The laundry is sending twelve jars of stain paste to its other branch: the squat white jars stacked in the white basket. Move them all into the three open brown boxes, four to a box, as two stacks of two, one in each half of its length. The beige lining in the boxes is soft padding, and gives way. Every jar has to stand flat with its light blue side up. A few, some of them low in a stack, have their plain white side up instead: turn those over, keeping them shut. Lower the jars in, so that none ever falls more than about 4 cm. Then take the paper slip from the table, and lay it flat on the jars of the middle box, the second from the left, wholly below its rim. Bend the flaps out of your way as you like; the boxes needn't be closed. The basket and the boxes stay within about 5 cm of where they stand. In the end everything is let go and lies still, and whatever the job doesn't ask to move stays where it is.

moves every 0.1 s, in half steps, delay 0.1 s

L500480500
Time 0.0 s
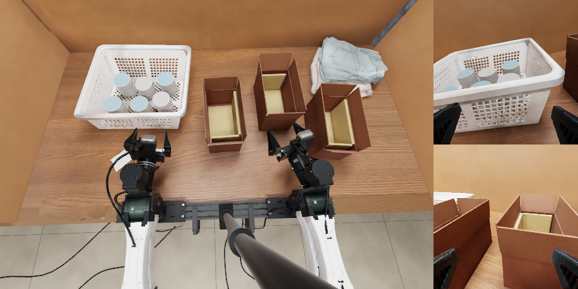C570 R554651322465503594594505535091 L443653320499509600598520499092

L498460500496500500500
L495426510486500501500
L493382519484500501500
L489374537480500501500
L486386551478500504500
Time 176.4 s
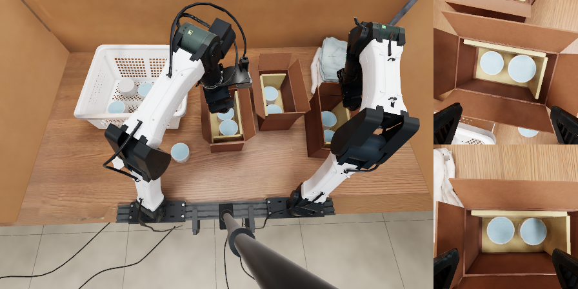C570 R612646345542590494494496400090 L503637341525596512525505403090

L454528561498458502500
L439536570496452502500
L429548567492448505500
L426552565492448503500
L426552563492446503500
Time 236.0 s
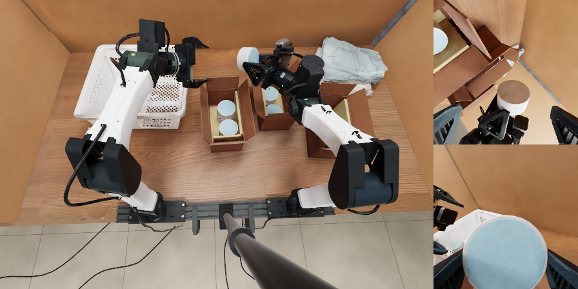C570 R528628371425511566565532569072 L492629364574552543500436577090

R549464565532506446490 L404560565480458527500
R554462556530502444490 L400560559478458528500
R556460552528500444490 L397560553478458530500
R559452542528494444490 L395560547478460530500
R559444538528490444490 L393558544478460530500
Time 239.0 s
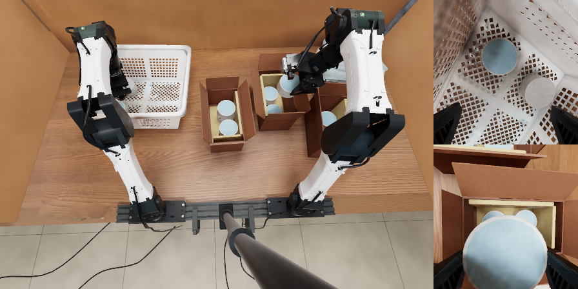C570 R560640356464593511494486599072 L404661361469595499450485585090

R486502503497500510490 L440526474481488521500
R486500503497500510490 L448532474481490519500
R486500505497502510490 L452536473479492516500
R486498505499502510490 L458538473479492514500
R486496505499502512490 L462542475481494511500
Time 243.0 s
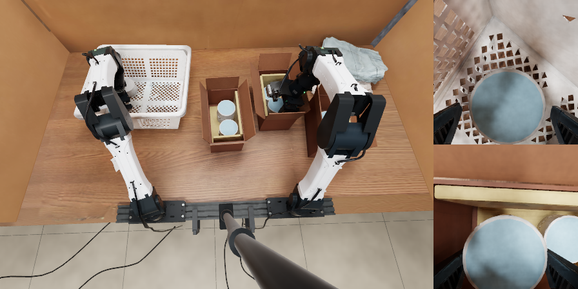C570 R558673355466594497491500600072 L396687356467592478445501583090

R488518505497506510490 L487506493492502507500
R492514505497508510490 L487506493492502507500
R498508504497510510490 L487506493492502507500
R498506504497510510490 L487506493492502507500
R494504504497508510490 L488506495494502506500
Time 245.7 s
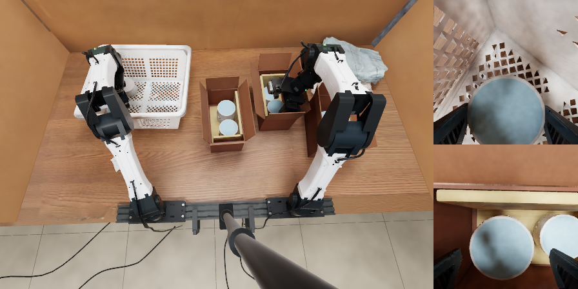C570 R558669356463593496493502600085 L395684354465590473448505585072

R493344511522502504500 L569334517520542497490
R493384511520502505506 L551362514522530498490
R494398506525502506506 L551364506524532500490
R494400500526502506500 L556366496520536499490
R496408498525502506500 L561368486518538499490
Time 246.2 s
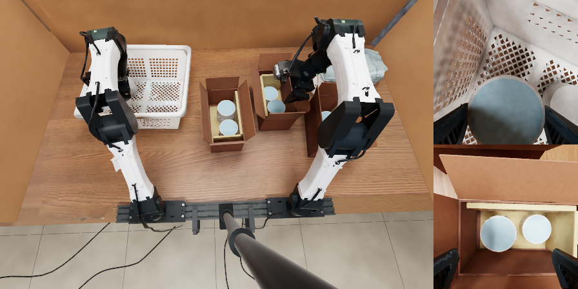C570 R558650357463593502493495600090 L405664356462591485468502595072

R496416498525502506500 L563372486520538499490
R496432498521502507500 L555382484520534499490
R496450498515500507500 L560406472512540497490
R496456498512500505500 L568422469508546495490
R496474498506500506500 L577442458502550496490
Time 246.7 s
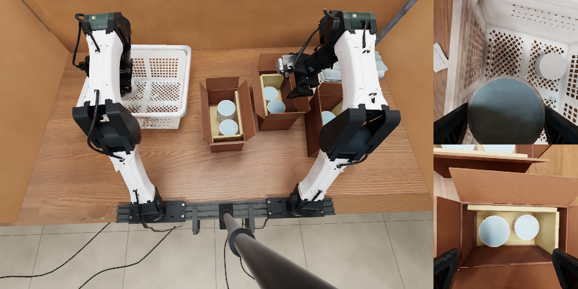C570 R558642357462592509494488599090 L416647354461592500492497600072

R496492498500500506500 L579458456500552494490
R496508494494500506500 L575468453502554494490
R496526494488500507500 L571468451504554496490
R495524492488500507500 L568464443508554497490
R496520496490500505500 L568464439512554497490
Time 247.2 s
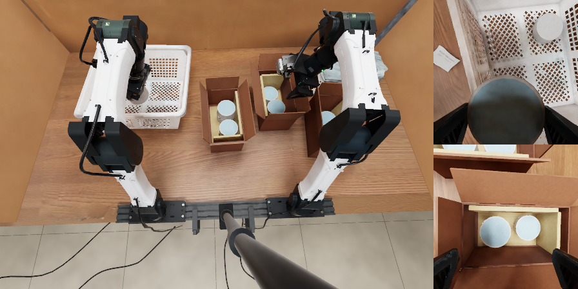C570 R558643357462592507494490599090 L431642347465593510526499597072

R496508496494500504500 L563462433514554497490
R496502496 L559464430514554499490
R496502496 L555466430514554499490
R496502498 L553470428514554499490
R496502498 L549476428514554501490
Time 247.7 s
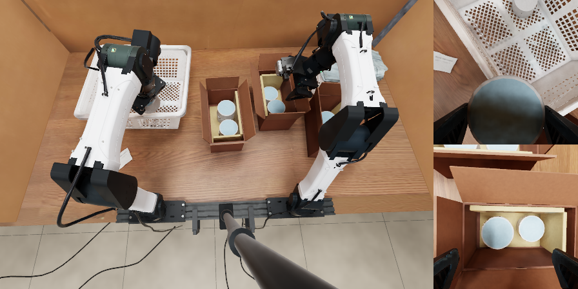C570 R558645357462592505494492599090 L442637336471592528557493582072

R496502498 L547480429516556501490
R496502498 L542496435514554501490
R496502498 L538512441512550501490
R496502498 L537540451508546503490
L535560459506542504490
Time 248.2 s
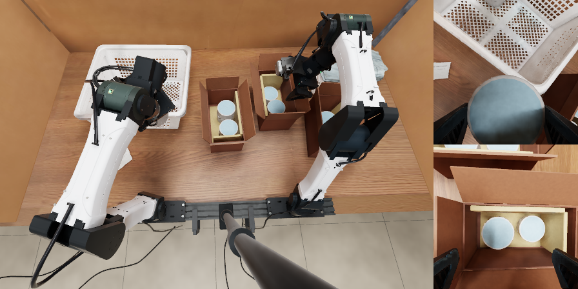C570 R558645356462592505494493600090 L450636325482588544581488558072

L529572462506538504490
L527574462506536502490
L526574464504534502490
L526576470502534504490
L524580474496532504490
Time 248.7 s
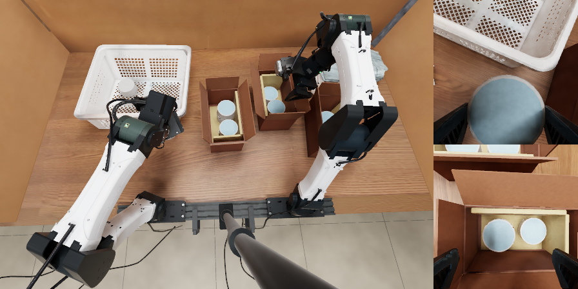C570 R557645356460592504494493600090 L456653319490586550593491535072

L522582474494530504490
L520580473494528504490
L520580471494528504490
L518580469494526502490
L516574469494524502490
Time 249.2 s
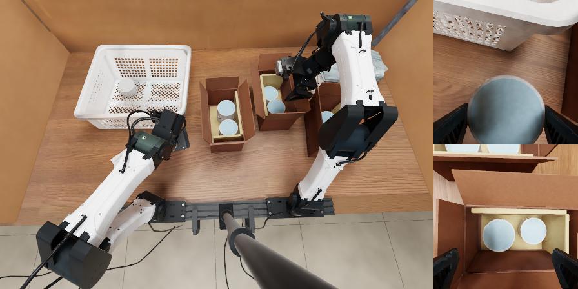C570 R557645356460592504494493600090 L459669316492588546598498521072

L512552473496518500490
L510544477496516500490
L511542481498514498490
L509544481498514498490
L507536481498510498490
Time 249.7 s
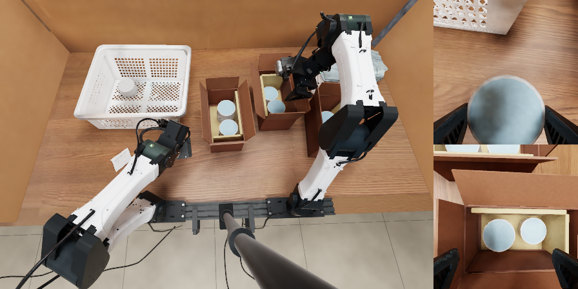C570 R557645356460592504494493600090 L460678313494590544599501511072

L507532485498508498490
L509528491500506496490
L507530491
L505528490
L505526490
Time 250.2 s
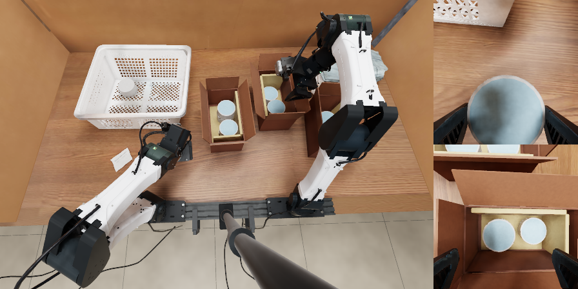C570 R557645356460592504494493600090 L460683313494590544600502508072

L505524492
L505526492
L505522490
L503516488
L505510490
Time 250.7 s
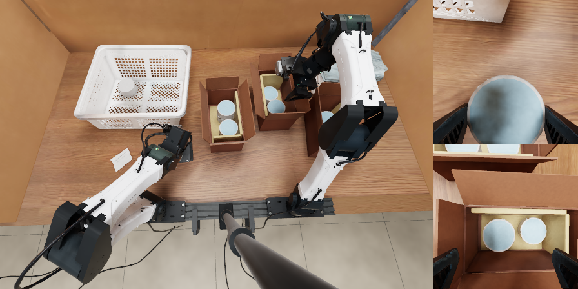C570 R557645356460592504494493600090 L461686313494590543600502508072

L505510492
L505510492
L505510492
L505510490
L505510490
L503506492
L506502496
L504502496
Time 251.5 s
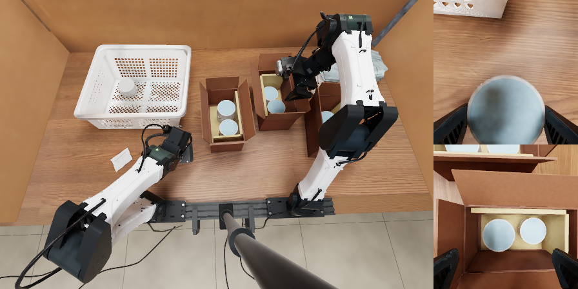C570 R557645356460592504494493600090 L461687312495590543600502507072

L504502496
L504502496
L504502496
L504502496
L504500496
L504498498
L504496500
hold
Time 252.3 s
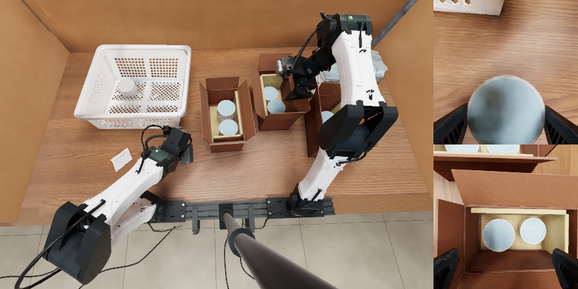C570 R557645356460592504494493600090 L461688312496590543600501507072

hold
R482498501498502498500 L505486508506500498520
R462496503498506496500 L507476516510500495520
R438494502496510494500 L507450516512500495517
R416492502493512490500 L507428512512500493500
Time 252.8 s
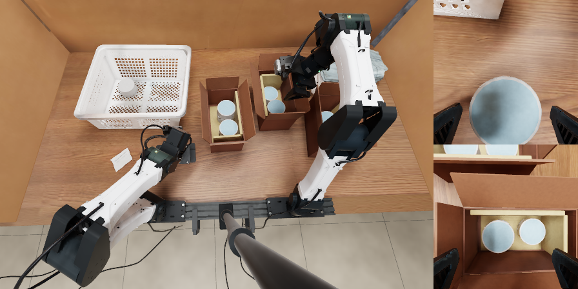C570 R555645356461592503495494600090 L461686312497589545600500507090

R418492502493514490500 L506406506510500495500
R430496501493516490500 L506394506510500495500
R444502498493516492500 L504400502508500495500
R446500498495516492500 L500400506508496495500
R442498496497516492500 L499398510506496498500
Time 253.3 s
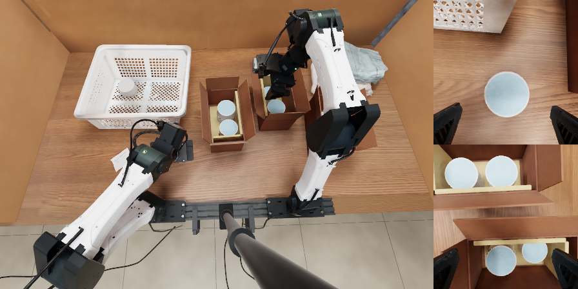C570 R540643356465594502499498600090 L461671310498589546600499506090

R442496498500516494500 L499400514506496498500
R441494494500516494500 L496408532504494498500
R441494492502516496500 L493416549500492500500
R443492494502514496500 L494430555498492500500
R437488486502516496500 L491448565496494500500
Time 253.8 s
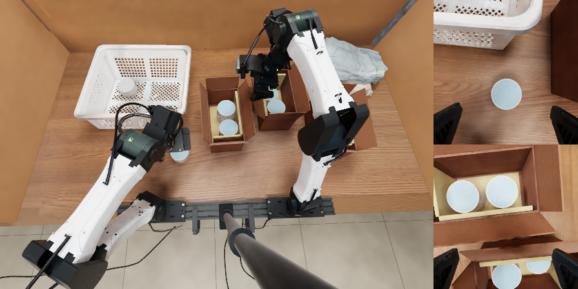C570 R527643354468595503505498600090 L460652315497588547600499509090

R431482483504518496500 L485464575496492500500
R447488486504516498500 L488480557496496500500
R445482484506516500500 L484492557496496500500
R440476478506518500500 L479494570496496500500
R432468469508520501500 L472494586496494500500
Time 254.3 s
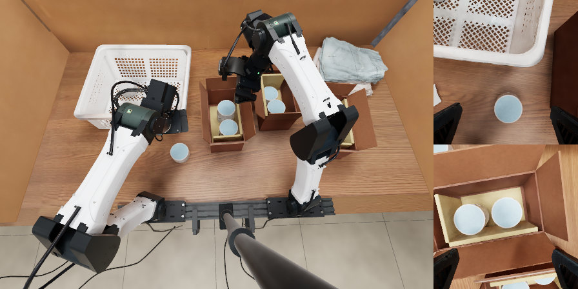C570 R516641351470595506511498599090 L457650326494590543599500514090

R421460461510518505500 L468498584496494500500
R427454459513520507500 L466496583498494498500
R433446455513522509500 L462494581
R436440450513522511500 L458492581500496498500
R438440448513522513500 L456492581500496498500
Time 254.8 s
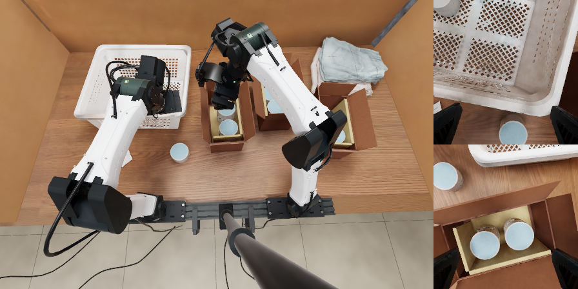C570 R500639344470595510518495598090 L450651341491591540598501519090

R438442446511522513500 L452488582502496498500
R442444444509524513500 L447486580502496498500
R442450442507524516500 L443486578504496498500
R440450444509524517500 L441488574502496498500
R444454442507522518500 L439490570502496498500
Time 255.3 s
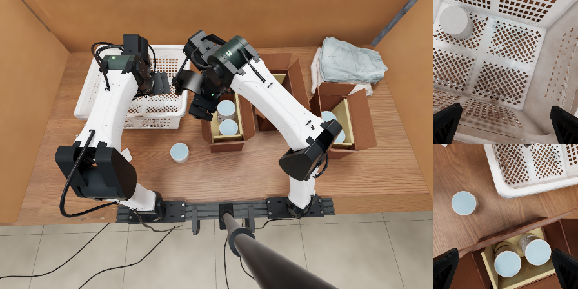C570 R485634333466593516526494596090 L439650356489591540597501524090

R447466438503522514500 L435492567500496498500
R454490447499522510500 L432496561500496498500
R459510457499520508500 L428498559500496500500
R466538468496518502500 L426500553498496498500
R472554472496516498500 L423502552498496498500
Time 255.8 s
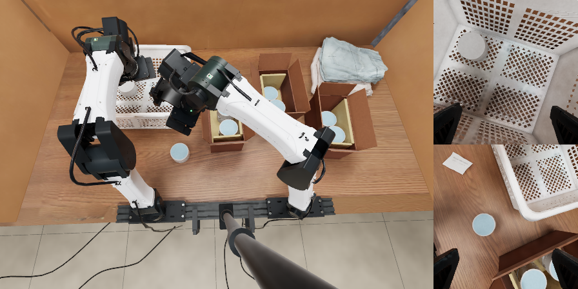C570 R472634323460590518534496594090 L426648369487590541596501528090

R474562474496514498500 L423514546498496498500
R476570474496512496500 L425526541498496498500
R480576471496510494500 L432546531496496496500
R480578469495510492500 L436560527494498496500
R482584467495510492500 L441568522496498496500
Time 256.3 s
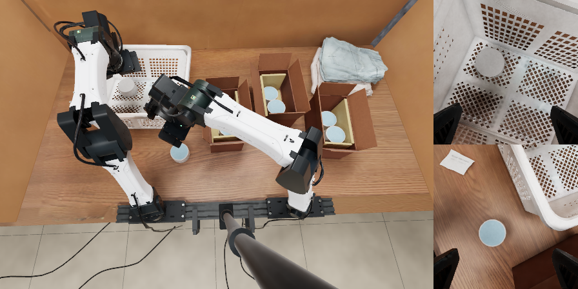C570 R466647319462591517539499592090 L412652376486591539595501532090

R486584471495510492500 L445564522496498496500
R494572476495508490500 L459552513496498496500
R499562482497508492500 L469554510494498496500
R499552486500506494500 L475548512
R501550484500506494500 L477548510
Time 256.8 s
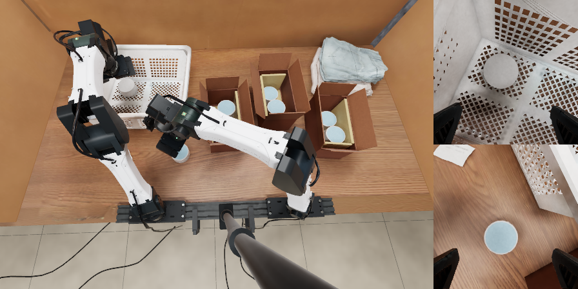C570 R462660315464592516542501591090 L403662379485591538594502534090

R503546486500504494500 L478548506496500494500
R503542486502504494500 L480550499494498494500
R503534490502504496500 L486546497494498494500
R503532490 L488548497492498495500
R505534492 L490550497492500495500
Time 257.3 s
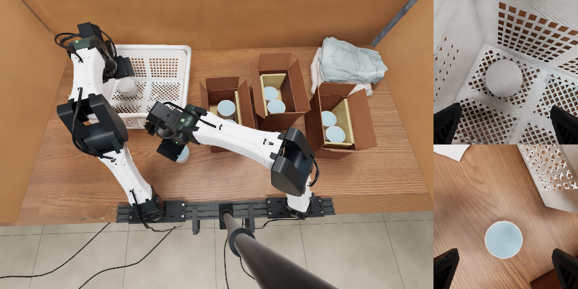C570 R462664314465592516543501590090 L401664381485591539594501534090

R507534491 L490554499492500495500
R507534489 L490552499494498494500
R505526492 L490546495492498495500
R505520492 L491542493492498495500
R503518492 L491538493492498495500
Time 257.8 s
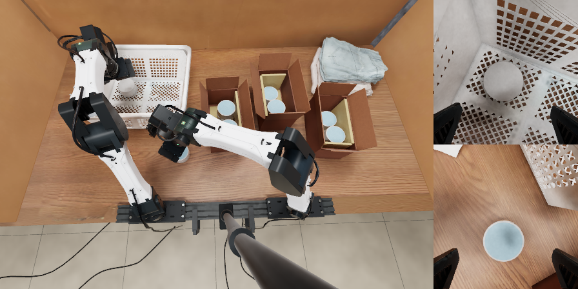C570 R462667314465592516543501590090 L401667382485591539594501534090

R503518492 L491536493494498494500
R503518492 L491536493494498494500
R505518492 L491536491492498495500
R505518492 L491534493492498495500
R505514492 L491532493494498494500
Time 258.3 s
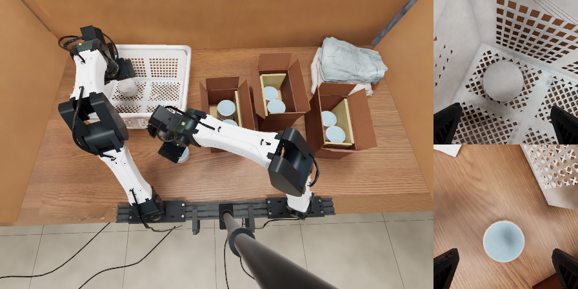C570 R462668313465592516543501590090 L401667382485591539594501534090

R504510496 L491532493494498496500
R502508496 L491532493494498494500
R502506496 L491532491492498495500
R502504498 L491530493494498496500
L491530493494498496500
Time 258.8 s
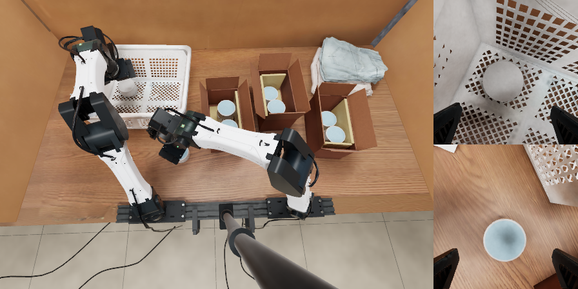C570 R462669313466593517544500590090 L401668382485591539594501534090

L491530493494498496500
L491530493494498496500
L491530493494498496500
L491530493494498496500
L491530493494498496500
L491528493494498496500
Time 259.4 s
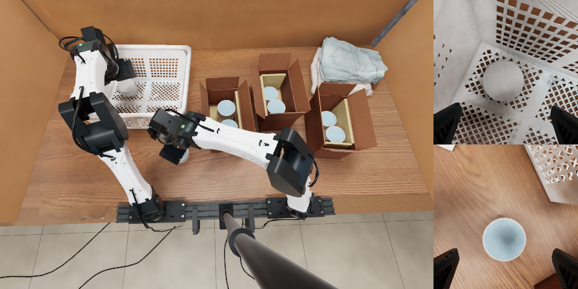C570 R463669313467593517544500590090 L401668382485591538594501534090

L494522494494498496500
L498512498
hold
hold
hold
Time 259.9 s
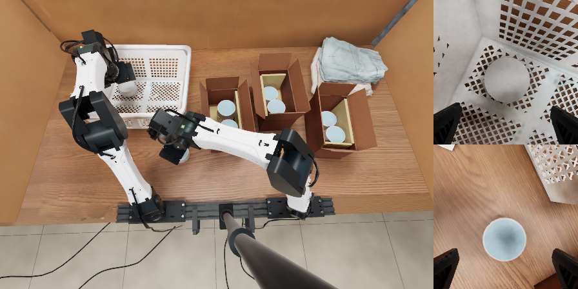C570 R463670312467593517544499590090 L400672381486592536594501535090

hold
L500496502
L500494504
L498492504
L498490504
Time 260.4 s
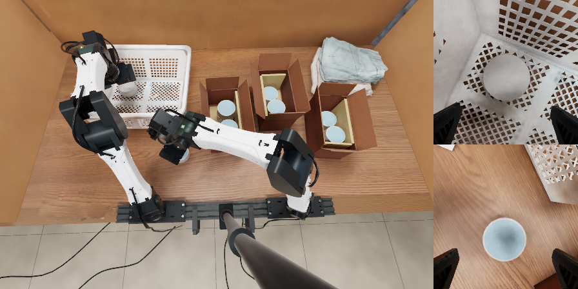C570 R463670312467593517544499590090 L400673380487593534594501534090

L498490504
R498520500 L498490504
R498540500 L498490504
R502558498 L498490504
R506564498 L498490504
R506562498498500494500 L498490504
R506550498498500494500 L498490504
